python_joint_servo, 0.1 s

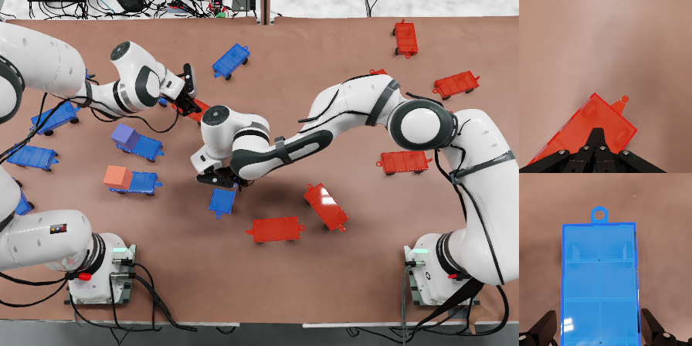R joints 27 71 59 -79 -50 116 -79, 231 140 25, -23 3 -97, 21 98 -2, 88. L joints 10 28 -34 -131 -22 164 80, 510 255 62, 4 -40 -91, -99 -17 3, 0. Camera -93 17 1041, 34 1 -94, 0 -100 -1
right.servo_j([0.467, 1.245, 1.032, -1.376, -0.870, 2.032, -1.381])
right.gripper.move(0.088)
left.servo_j([0.172, 0.481, -0.596, -2.290, -0.378, 2.860, 1.400])
left.gripper.move(0.000)

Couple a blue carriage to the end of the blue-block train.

right.servo_j([0.469, 1.239, 1.029, -1.382, -0.895, 2.044, -1.375])
right.gripper.move(0.049)
left.servo_j([0.139, 0.524, -0.566, -2.257, -0.351, 2.882, 1.394])
